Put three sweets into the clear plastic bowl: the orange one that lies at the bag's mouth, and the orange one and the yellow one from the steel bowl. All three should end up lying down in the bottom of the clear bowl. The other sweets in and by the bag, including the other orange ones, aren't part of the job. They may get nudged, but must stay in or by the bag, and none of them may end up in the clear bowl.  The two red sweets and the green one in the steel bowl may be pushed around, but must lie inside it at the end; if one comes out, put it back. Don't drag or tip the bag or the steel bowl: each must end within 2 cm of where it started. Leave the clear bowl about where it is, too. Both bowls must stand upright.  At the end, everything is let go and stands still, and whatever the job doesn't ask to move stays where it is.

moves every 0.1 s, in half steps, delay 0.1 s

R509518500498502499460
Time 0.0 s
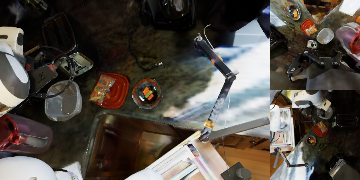C566 R376658319485597520421500439088e451598205

R516534499495504497460
R533570502491506495460
R548598503489510492471
R564628507485512490480
R574646510486514488490
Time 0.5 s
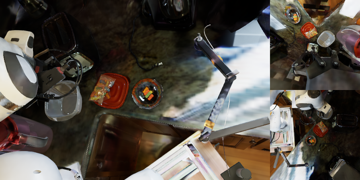C566 R380668318488598514419499441052e450598206

R579656510484514487500
R580660511484514487500
R572662509484514487500
R565662509487514486500
R548650507491508491500
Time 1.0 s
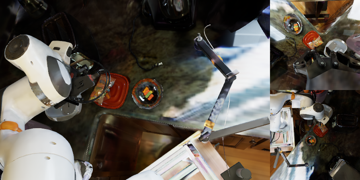C566 R394700319497600501414498449046e445596215

R535638507497506494500
R521606507
R517580507
R512544507
R511520506
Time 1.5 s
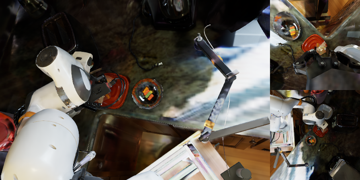C566 R397719319500600498413499451046e440595225

R511506506
R511500506
R510500503
R509498500
R505498498
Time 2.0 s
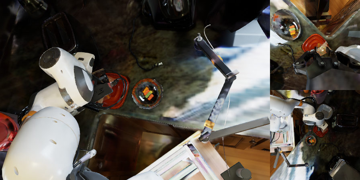C566 R398721320500600499413500451046e439595226

R502496496
R500496496
R499496497
hold
hold
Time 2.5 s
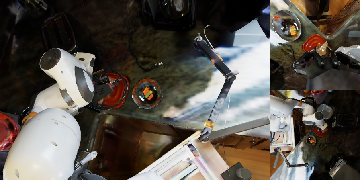C566 R398721320500600500413500451046e440595226

hold
hold
hold
R502522496500496500472
R504540493500494500472
R505560491500492500475
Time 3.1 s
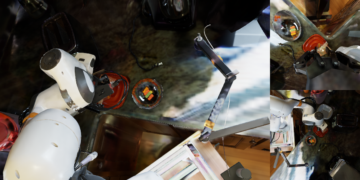C566 R399721320500600500413500452039e440595226

R504568493500490500485
R504568497498490499494
R501552503498490499500
R499544506498492499500
R497536510500492500500
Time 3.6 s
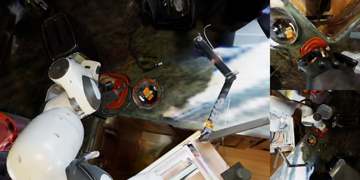C566 R400731317501600500413501450018e437595230

R497534510499492502500
R498532508497492501500
R498528508497494501500
R496528507
R496528507
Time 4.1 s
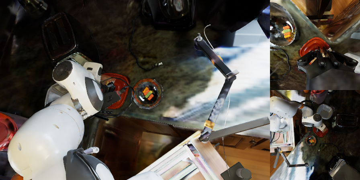C566 R400736318501600500414501449018e435595234

R496526507
R496522507
R497516505
R497512505
R497510505
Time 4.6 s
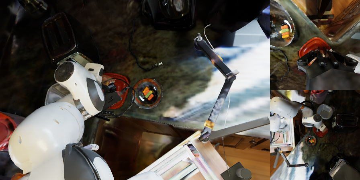C566 R400738318501600500414501449018e434595236

R496508507
R497508505
R495508504
R494506503
R494504503
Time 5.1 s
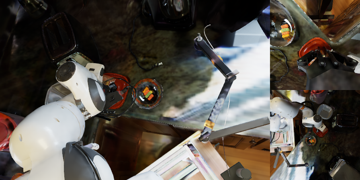C566 R400739318501600500415501448018e434596237

R493500505
R495498504
R496498503
hold
hold
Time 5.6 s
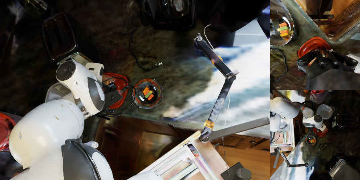C566 R399739319500600500415500447018e433596238

hold
hold
R501498498500500500487
R501498498500500500487
R501498498500500500490
hold
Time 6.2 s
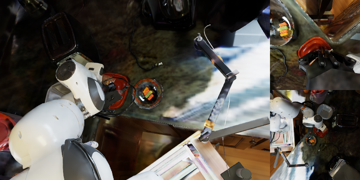C566 R399739319500600500415500447009e433596238

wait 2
R501492498
R501486498
R514484491
R524482485
R534476477
R540472471
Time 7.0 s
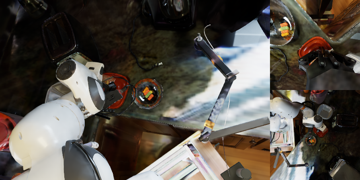C566 R400738319500600500415500447009e434596237

R536454471
R532436474
R527434478
R528438481
R526458484
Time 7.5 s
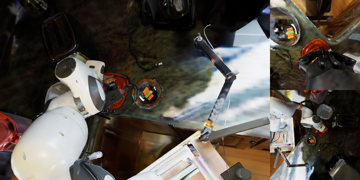C566 R403729317498600499415498448009e439595229

R525476486
R523490487
R523498487501498494492
R522500489501498494492
R521498491
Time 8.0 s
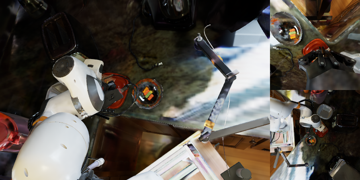C566 R404727316499600500415499447009e441595224

R517496493
R510496494
R505496496
hold
hold
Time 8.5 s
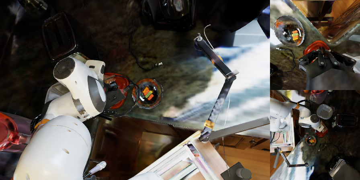C566 R406727315500600500416500447009e442595222

hold
hold
hold
hold
hold
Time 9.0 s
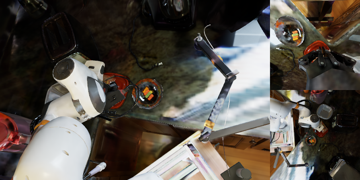C566 R406726315500600500415500447009e442595222

hold
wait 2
R491486504
R484470505500496500492
R462442507500494500492
R443420510499490502492
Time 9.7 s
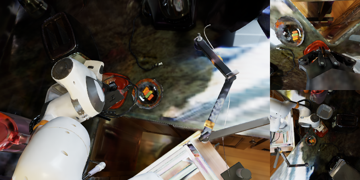C566 R405725315501600500416501447009e442595222

R404418510499488502492
R372426507499488502492
R342454503498488504492
R328478500495488504492
R325498502494488503492
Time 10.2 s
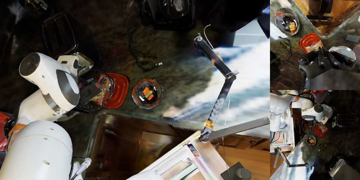C566 R388712316502600503420503440009e441595221

R326510508494490503492
R342524512492490503492
R358536511492492503492
R390562512492492503492
R413582511494494503492
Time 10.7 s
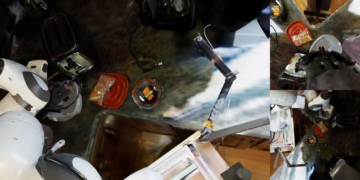C566 R362713315502600502425503434009e431595232

R439604513495494504492
R457620513497496505492
R471610512500496504492
R477598510
R482576509
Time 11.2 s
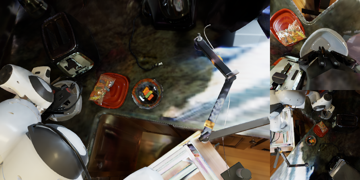C566 R354731316502600499427501432009e422599244

R486558506
R488536505
R488520505
R490510506
R490506506
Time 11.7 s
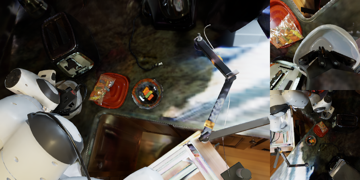C566 R354739316502600499427501432009e418601249

R490506506
R491506504
R494508503
R497508501
R500506500
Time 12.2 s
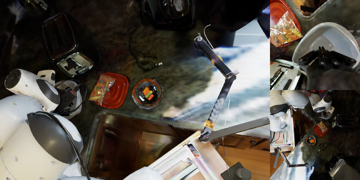C566 R352739317501600500427501431009e417601249

hold
hold
hold
hold
R500498500500502500514
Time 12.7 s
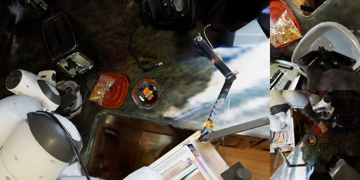C566 R352740317501600500427501431009e417601250

R500498500500502500512
R500498500500500500512
hold
R500478500
R500458500
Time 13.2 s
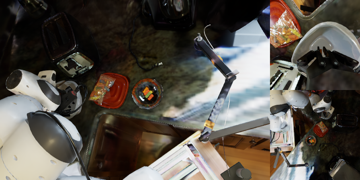C566 R352740317501600500427501432021e417601249

R500418500
R502382496
R517358493496500498518
R530346491496500500518
R569376489497500501515
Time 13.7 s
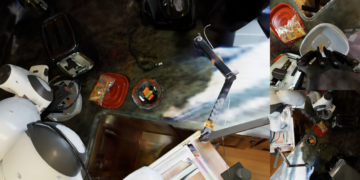C566 R352726319501600502426502432028e422598243

R605410490499498502506
R643452490
R670482486499496502500
R685496484501496503500
R686498485504494502500
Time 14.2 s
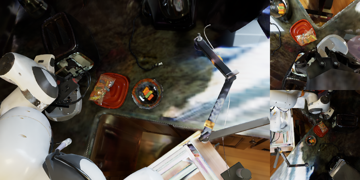C566 R373713320501600504425503434039e435595229

R682498490507494504500
R678496492510494503500
R677496494512492504500
R676496496512492504500
R666504495512492504500
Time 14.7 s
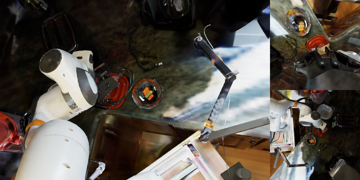C566 R407714321500600507425505434039e446595217

R655512498512494504500
R628532497508494502500
R607548498506494501500
R577552500504494500500
R557550503503494499500
